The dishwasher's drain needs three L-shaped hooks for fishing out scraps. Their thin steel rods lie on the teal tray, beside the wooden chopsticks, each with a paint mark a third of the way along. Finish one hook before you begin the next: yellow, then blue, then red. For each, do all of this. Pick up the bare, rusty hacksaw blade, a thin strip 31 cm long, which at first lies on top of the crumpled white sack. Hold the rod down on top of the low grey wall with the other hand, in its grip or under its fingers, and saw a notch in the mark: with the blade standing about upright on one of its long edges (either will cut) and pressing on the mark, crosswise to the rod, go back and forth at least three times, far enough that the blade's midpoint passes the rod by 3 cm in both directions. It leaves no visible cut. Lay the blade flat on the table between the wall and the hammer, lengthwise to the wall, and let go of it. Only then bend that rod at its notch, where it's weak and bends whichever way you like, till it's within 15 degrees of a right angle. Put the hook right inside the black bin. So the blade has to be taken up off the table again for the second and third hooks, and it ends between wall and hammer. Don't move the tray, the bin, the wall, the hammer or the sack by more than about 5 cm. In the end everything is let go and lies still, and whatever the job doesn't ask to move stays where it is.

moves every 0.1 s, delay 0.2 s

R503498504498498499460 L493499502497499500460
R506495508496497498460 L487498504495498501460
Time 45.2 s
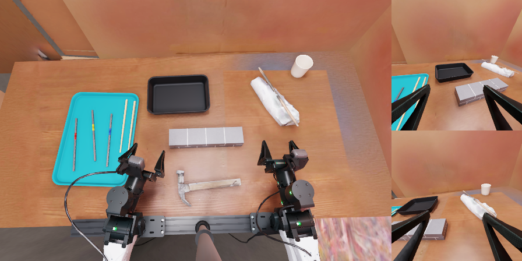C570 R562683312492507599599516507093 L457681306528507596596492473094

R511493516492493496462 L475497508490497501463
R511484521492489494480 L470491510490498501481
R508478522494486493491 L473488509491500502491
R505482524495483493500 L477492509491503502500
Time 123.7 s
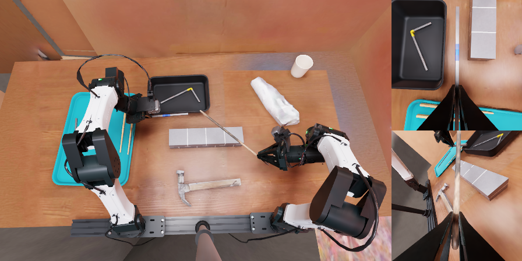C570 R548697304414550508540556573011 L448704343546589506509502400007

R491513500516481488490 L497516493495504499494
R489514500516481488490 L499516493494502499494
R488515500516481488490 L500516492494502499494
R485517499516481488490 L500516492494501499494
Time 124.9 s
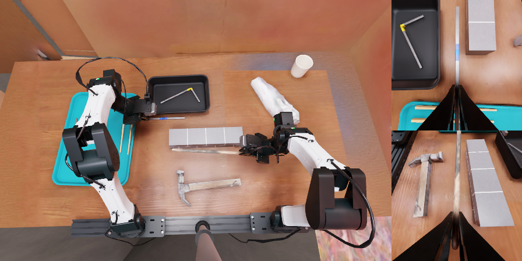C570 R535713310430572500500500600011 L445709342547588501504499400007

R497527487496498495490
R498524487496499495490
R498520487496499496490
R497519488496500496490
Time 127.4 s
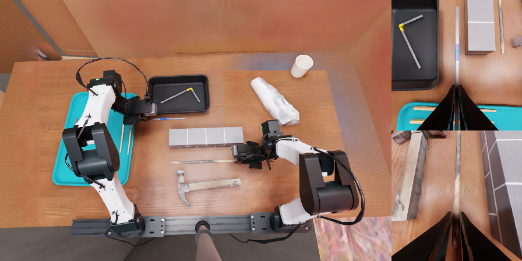C570 R533728307436577496495501600025 L446709342547588500504498400007

R493467508509500503500
R487456513510500504500
R473454522506500507500
R461451535504501509500
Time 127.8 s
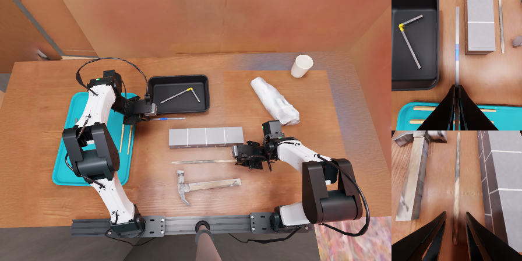C570 R533724306436577500494496600034 L446709342547588500504498400007

R458458537501502509500
R460468531497502509500
R463477527495503508500
R474482521497502506500
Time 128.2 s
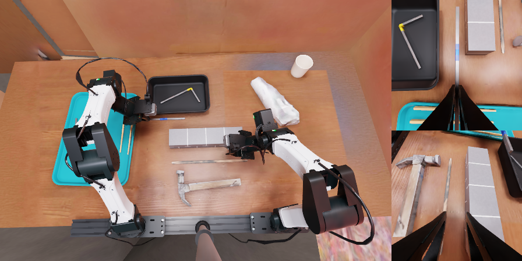C570 R521712315431573502493491599034 L446709342547588500504498400007

R473481523498502506500
R469481526498502507500
R462480530499501508500
R472482522499501506500
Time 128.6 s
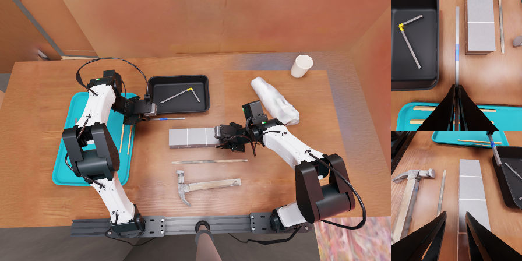C570 R513709320428570500495495600034 L446709342547588500504498400007

R472483521498501506500
R469483525498501507500
R462483529498501508500
R472485521499501506500
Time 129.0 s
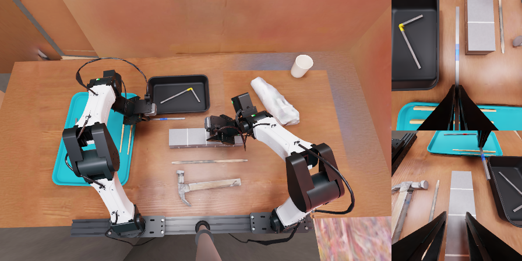C570 R503707327425567498495497600034 L446709342547588500504498400007

R471485520499500506500
R467485524499500507500
R460485528499500508500
R471487519498500506500
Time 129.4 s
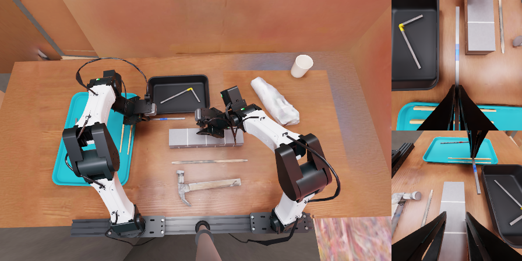C570 R494705333422563498496499600034 L446709342547588500504498400007

R473489518498500506500
R473491520499501506500
R471493520499500506500
R474494515498500505500
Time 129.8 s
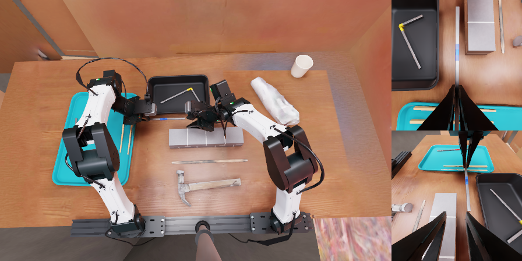C570 R484704339420559497496500600034 L446709342547588500504498400007

R481496513499500505500
R486498511500500504500
R490500509500500504500
R491500508501500503500
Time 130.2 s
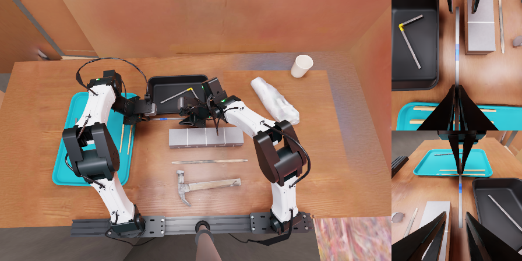C570 R478706342418557496496503600034 L446709342547588500504498400007

R491499507501499503500
R493497506501499503500
R494497506501499503500
R496497506501499503500
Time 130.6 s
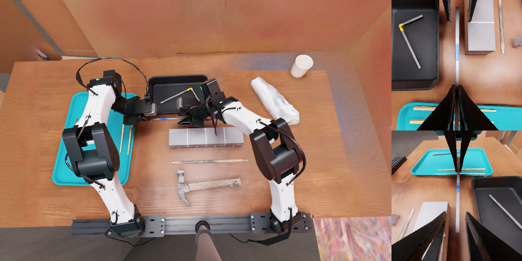C570 R476709343417556496497503600034 L446709342547588500504498400007

R497498505
R497498505
R498496505
R498495505
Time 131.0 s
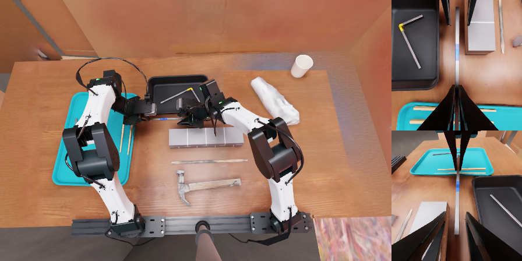C570 R476710344417555495497504600034 L446709342547588500504498400007

R498495505
R498495505
R498495505
R498495505
R499494505
R499495504
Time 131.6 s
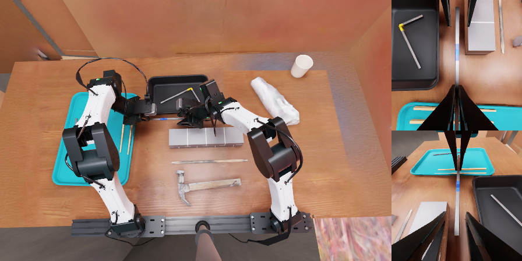C570 R475711344417555495496504600034 L446709342547588500504498400007

R500497503
hold
hold
hold
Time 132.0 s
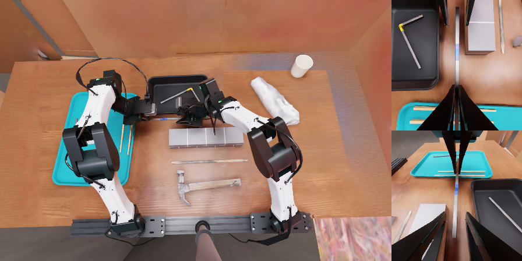C570 R475709344416554495496503600034 L446709342547588500504498400007

hold
R500501500500500500465
R500501500500500500465
R500500500500500500489
R500500500501500499494
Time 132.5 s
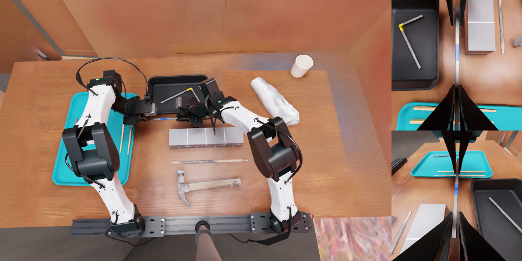C570 R475709344416554495496503600009 L445709342547588500504498400007

R500500500501500499494
R501500500501501500494
R501500499501504500494 L500499498500497500494
R501501497500508499494 L500499496500493500494
R502500493499515499494 L501499490499486500494
R502496491498521498494 L502496486499480500494
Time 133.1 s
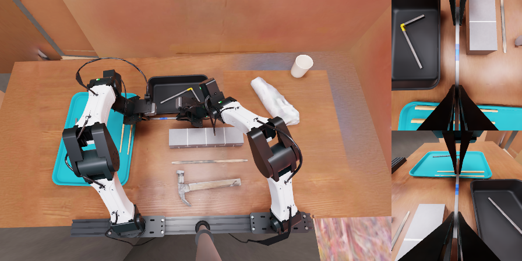C570 R474710345415553496496501600006 L445710342547588502504499400007

R502490490498526498494 L504491485499475499494
R502489492498529497494 L505489486498473498494
R502492492497530497494 L507492486497472498494
R502494493496531497494 L507494487497472498494
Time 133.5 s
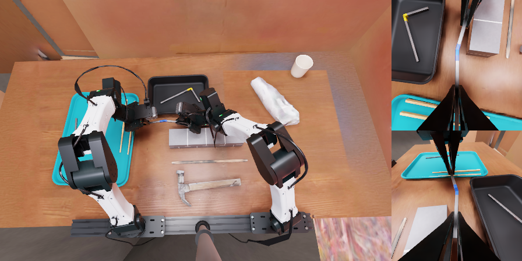C570 R474711341415552509511500599006 L445711338545589511522501402007

R502496493497531498494 L509495487497472498494
R503496495497530498494 L510494489497475499494
R505496497498525499494 L510494493498481500494
R506496498498523499494 L511494495499484500494
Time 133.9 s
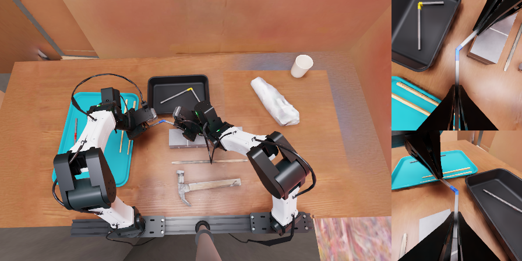C570 R472711338421553529535501594006 L446710334541588522548499412007

R507496498499522499494 L511494495500485499494
R506496497500522499494 L511494494500485500494
R507495499500519499494 L510493497501490500494
R508495499500518499494 L510493498501491500494
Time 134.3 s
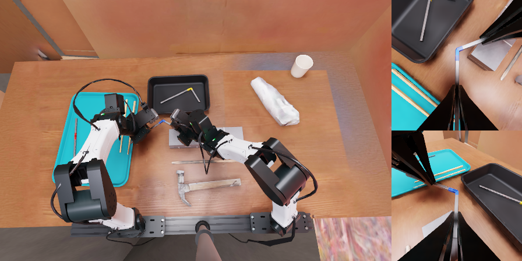C570 R471711336427555542551502586006 L448711331536589527564497423007

R508495499501517500494 L511493497502492500494
R509495499501514500494 L510493498502494500494
R510495500501511500494 L508493499502497500494
R511495502501509499494 L508493501
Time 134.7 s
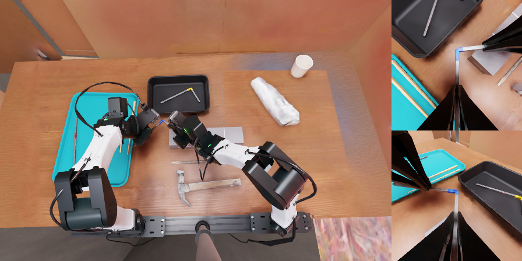C570 R470711335433555550560502580006 L449710330532589531573497432007

R511495502501508499494 L507494501
R511495502501507499494 L507494501
R511495502501507499494 L507494500
R510496502501506500494 L505495500
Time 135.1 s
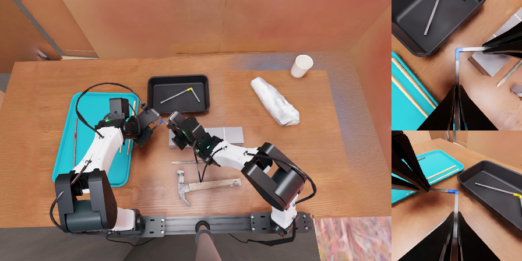C570 R470711335435555552563502578006 L449710330531590532574497433007

R508498502500505500494 L503497500
R505501502499503500494
R503501502
R503501502
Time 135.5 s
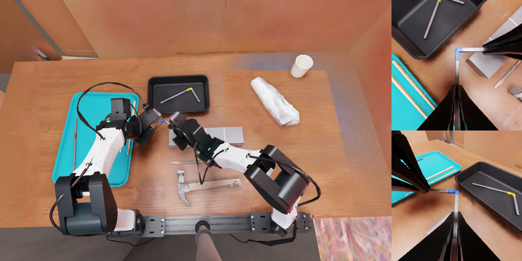C570 R471709335437555555566500575006 L451709330532589533574498433007

R503501501
R503501501
R502501502
R502501502
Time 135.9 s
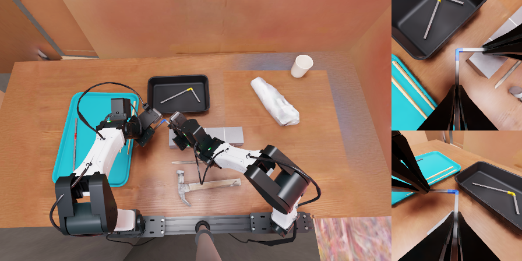C570 R471709335437555555566501575006 L451709330532589533574498433007

R502501502
R502501501
R502501501
R502501502
R502501502
R502501501
R502500501500501499529
R503500500500501499529
R508495492501498499519
R506489480501494500500
R515484474501489499500 L496500508499501501494
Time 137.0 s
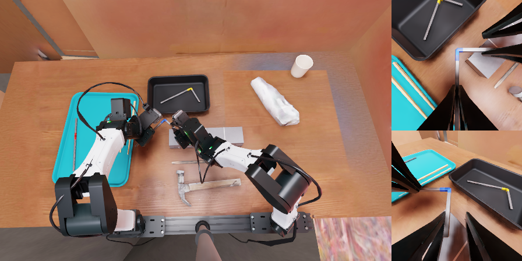C570 R474710336441556558570501571034 L451708330533588533573498432007

R519479473501484499500 L494499515
R516480476501483499500 L493498519499502502494
R518483476502480498500 L495499532500503503494
R516487470501474497500 L498499541500505502494
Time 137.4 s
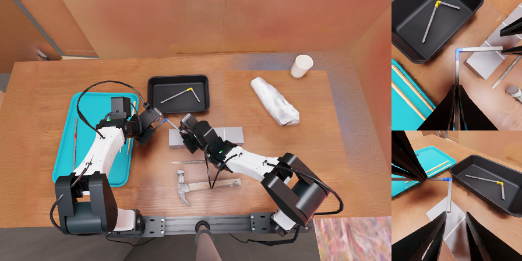C570 R484707332441559555569501572034 L452708331535588532572497430007

R515489467500472497500 L500498546500505502494
R513488468501470499500 L507500545500506501494
R512490467501469500500 L514502545501506501494
R514492467501468500500 L520504545501507501494
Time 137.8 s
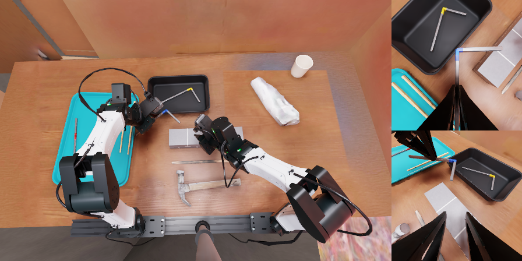C570 R497705328441565548562499579034 L451707342535589530569497427007

R502491472502472502500 L516505531500505500494
R501491473503472503500 L516507530499505500494
R507493472502471502500 L518509533499505500494
R515494472502471502500 L524511541500507500494
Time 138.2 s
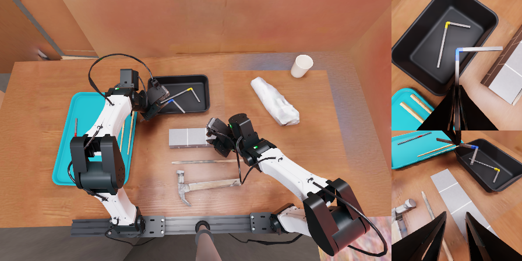C570 R507705323437569535549500587034 L456707354537589528564498423007

R503489478505474504500 L519510529500505500494
R502488480506473505500 L519514527500505500494
R508489478505472505500 L520517530500505500494
R515489481505471505500 L524522536500507500494
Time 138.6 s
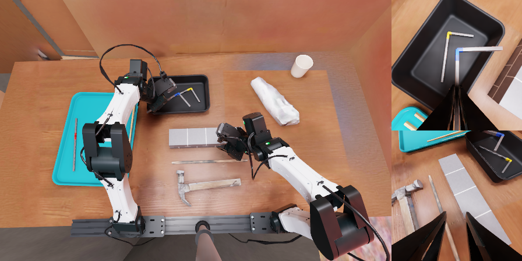C570 R517707317437575522537503593034 L462710363538589526559498419007

R514487486508469506500 L523530529498507500494
R510487492511469507500 L519532522499506499494
R506492494511471508500 L514530517499505499494
R499492498511476509500 L510522513500503499494
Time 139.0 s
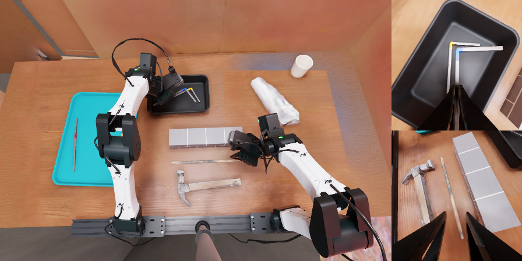C570 R529709309439579506522510597034 L468716373539589523553498415007

R494495502510480509500 L508516511
R491497504509483509500 L507513508
R490500503507486509500 L506512507
R489499503506488509500 L505514506
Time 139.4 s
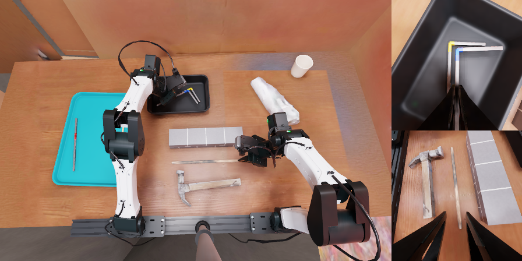C570 R535711307439579499507507600034 L470721375540589521551498414007

R489499502505490509500 L505515504499501500494
R488498501503491509500 L505515503
R487500500503492509500 L505513504
R485501500503492509500 L504511504
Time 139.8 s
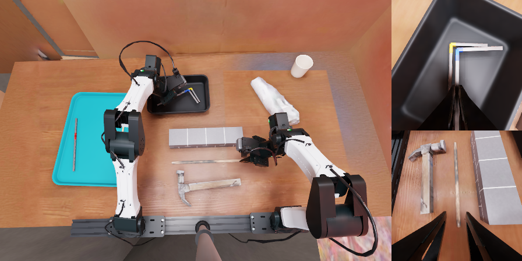C570 R536713307439579497502505600034 L470722376540589522551498414007

R485502500503493509500 L504511504
R485502498502493509500 L504510505
R485500497501494509500 L504510504
R485498498501494509500 L503508503
